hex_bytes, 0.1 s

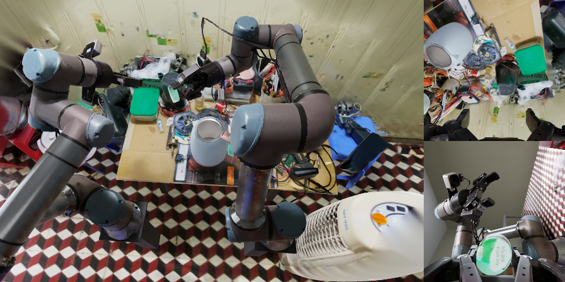R -108 641 541, -83 0 -56, 0 100 0, 54. L -263 642 596, 40 73 55, -88 14 45, 87. Camera 1069, 2 87 49, 100 -2 0

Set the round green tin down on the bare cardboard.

800800800800800800D6F7EF7098108DE73B8E4019
